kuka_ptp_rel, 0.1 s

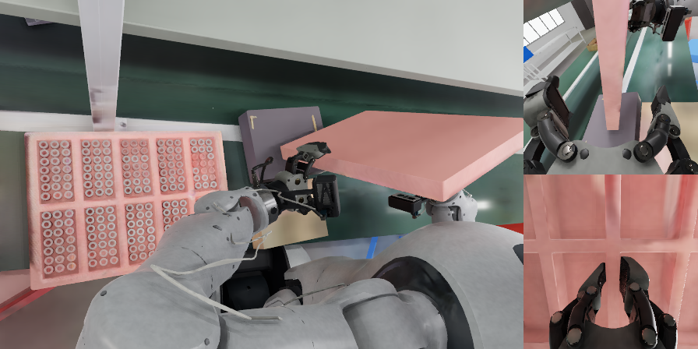R joints -116 -77 93 -131 -163 15 -46, 304 -83 339, 56 76 32, -35 -14 93, 18. L joints 113 15 -65 -131 57 12 51, 247 141 306, 37 -93 -1, -86 -34 -38, 108. Camera 149 546 873, 15 -41 -90, -6 -91 41

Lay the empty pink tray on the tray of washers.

R: GRIP(0.0)
L: PTP_REL {A1 1.49, A2 -7.28, A3 -5.29, A4 -0.43, A5 3.24, A6 -5.26, A7 -6.14}
L: GRIP(75.0)
